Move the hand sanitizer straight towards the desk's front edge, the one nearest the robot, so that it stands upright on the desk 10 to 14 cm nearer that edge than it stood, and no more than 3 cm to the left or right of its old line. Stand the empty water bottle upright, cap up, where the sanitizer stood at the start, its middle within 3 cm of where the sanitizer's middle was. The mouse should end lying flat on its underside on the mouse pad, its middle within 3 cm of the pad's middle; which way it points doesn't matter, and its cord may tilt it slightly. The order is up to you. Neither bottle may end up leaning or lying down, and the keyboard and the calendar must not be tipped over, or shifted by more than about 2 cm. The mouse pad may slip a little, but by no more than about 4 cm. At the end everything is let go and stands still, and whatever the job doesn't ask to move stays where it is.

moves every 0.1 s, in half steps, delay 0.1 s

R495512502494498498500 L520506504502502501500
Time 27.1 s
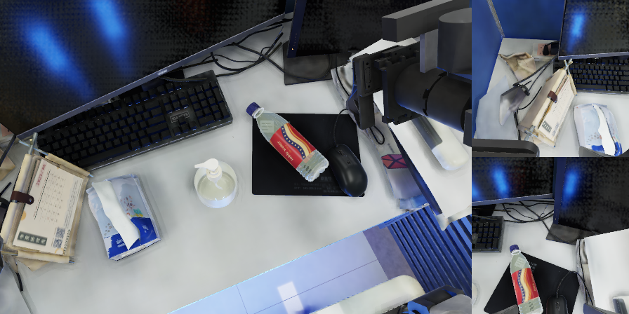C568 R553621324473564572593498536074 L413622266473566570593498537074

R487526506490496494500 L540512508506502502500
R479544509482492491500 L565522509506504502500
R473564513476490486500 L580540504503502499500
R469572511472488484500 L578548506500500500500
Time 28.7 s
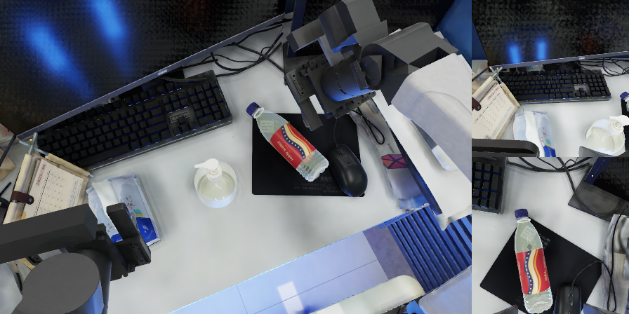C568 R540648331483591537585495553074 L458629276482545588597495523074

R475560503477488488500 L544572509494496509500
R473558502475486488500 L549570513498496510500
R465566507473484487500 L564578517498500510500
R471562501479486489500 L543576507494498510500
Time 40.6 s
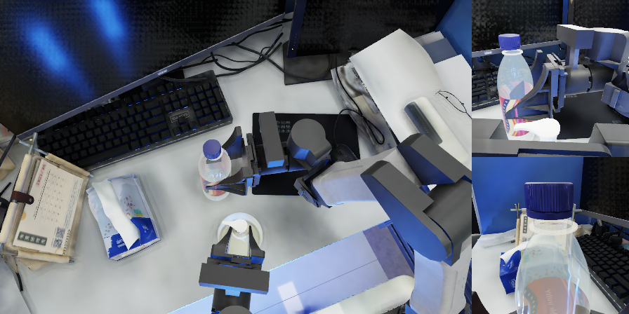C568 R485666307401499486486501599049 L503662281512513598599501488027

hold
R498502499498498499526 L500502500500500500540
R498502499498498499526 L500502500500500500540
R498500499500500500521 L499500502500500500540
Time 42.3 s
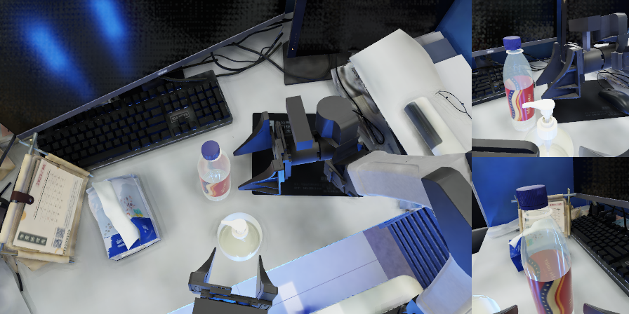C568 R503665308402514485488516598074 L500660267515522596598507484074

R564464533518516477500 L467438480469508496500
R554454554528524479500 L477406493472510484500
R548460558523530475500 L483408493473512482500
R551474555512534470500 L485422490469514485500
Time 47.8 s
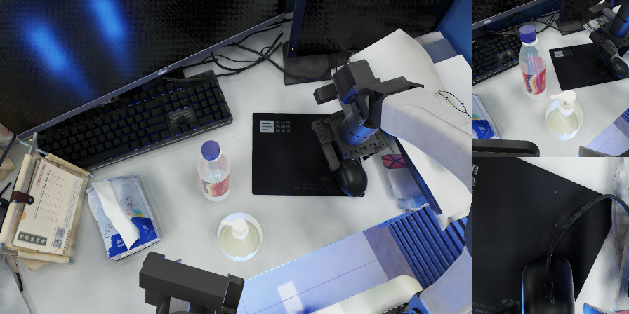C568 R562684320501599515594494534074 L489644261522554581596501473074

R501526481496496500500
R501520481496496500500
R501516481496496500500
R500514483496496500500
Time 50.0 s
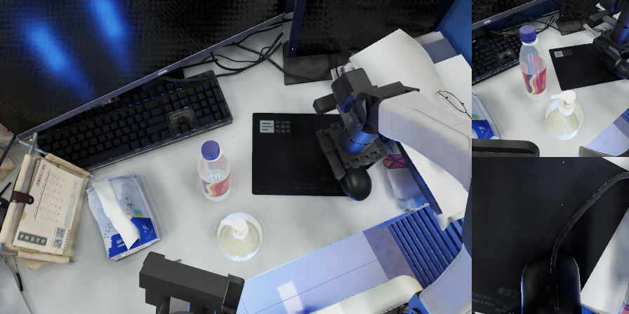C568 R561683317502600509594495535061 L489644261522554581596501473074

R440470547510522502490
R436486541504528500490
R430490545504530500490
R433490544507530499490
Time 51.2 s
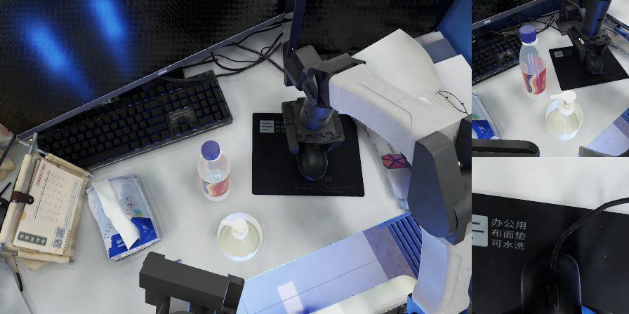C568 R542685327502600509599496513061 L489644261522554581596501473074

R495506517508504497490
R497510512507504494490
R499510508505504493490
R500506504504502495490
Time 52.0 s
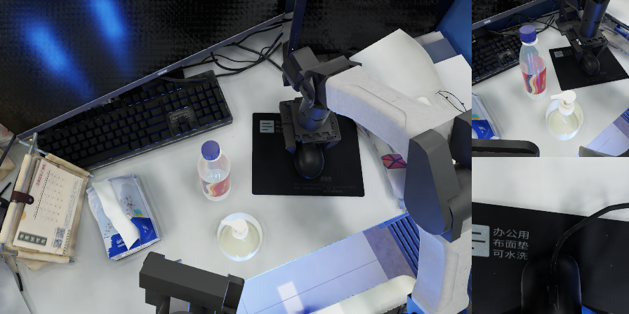C568 R541687329502599511599497512061 L489644261522554581596501473074

R503500503502502494490
hold
hold
R501498503501502498514
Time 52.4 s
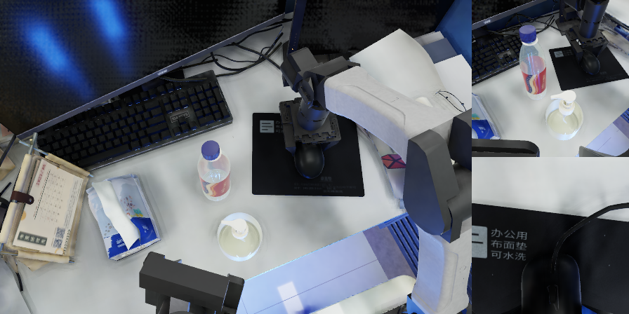C568 R541687329504599512599495511061 L489644261522554581596501473074

R501498503500500500514
R499498502500500500513
R497498503
R497496503
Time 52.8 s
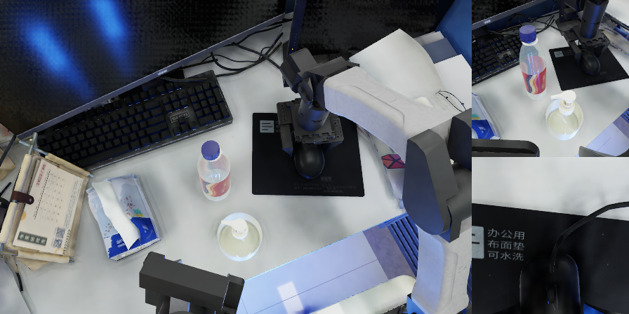C568 R542687329505599512599494511074 L489644261522554581596501473074

R497496503
R497496503
R497482501
R497468501
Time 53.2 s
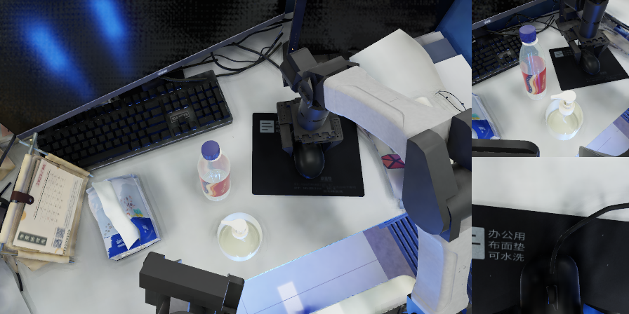C568 R542687329505599512599493511074 L489644261522554581596501473074

R497452501
R497440501505500504500
R500420496516496509500
R500400489527490513500
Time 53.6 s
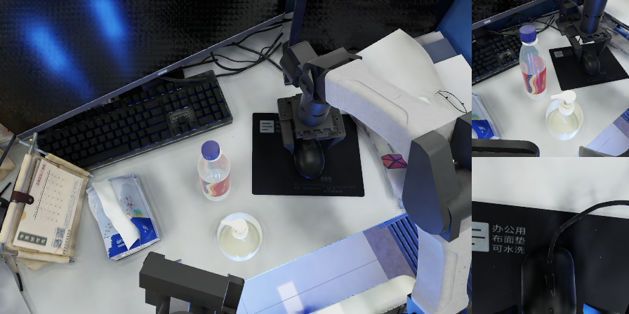C568 R542682329506599511599493511074 L489644261522554581596501473074

R506380479533488515500
R509380473535484514500
R511412474526486511500
R511440474519488506500
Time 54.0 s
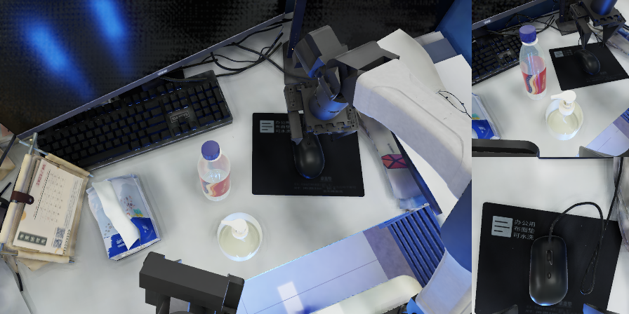C568 R542663327497596528599499515074 L489644261522554581596501473074

R510472480510490502500
R509488482504492500500
R507494488
R507494488
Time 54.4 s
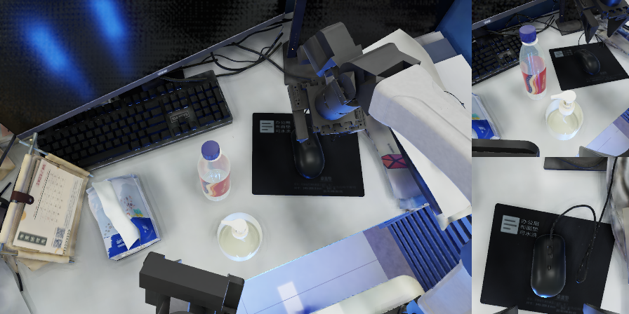C568 R542660326495595531598499518074 L489644261522554581596501473074

R506494490
R506494490
R504492491
R502492494
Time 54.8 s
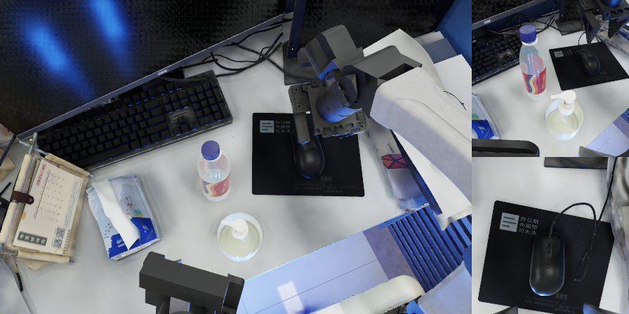C568 R543660324495595531598499519074 L489644261522554581596501473074

R501494498
hold
hold
hold
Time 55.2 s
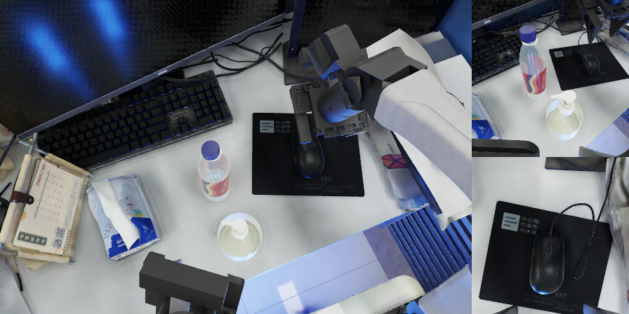C568 R543659324494594532598499520074 L489644261522554581596501473074

hold
hold
hold
hold
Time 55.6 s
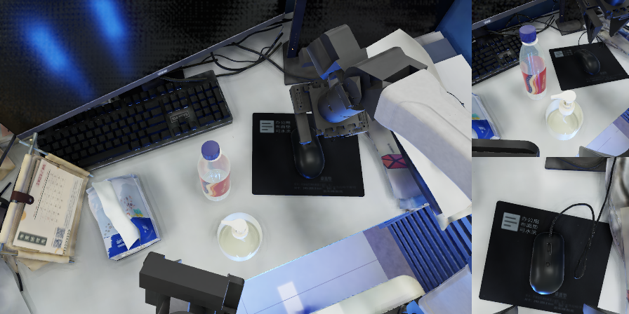C568 R543659324494594532598499520074 L489644261522554581596501473074

hold
hold
hold
hold
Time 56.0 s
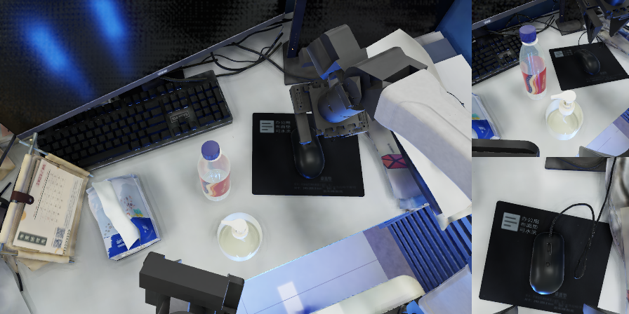C568 R543659324494594532598499520074 L489644261522554581596501473074

hold
hold
hold
hold
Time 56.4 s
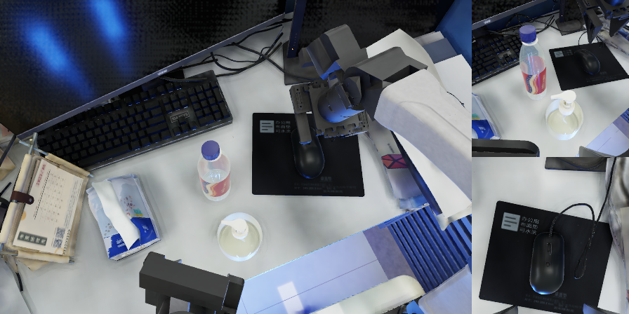C568 R543659324494594532598499520074 L489644261522554581596501473074

done
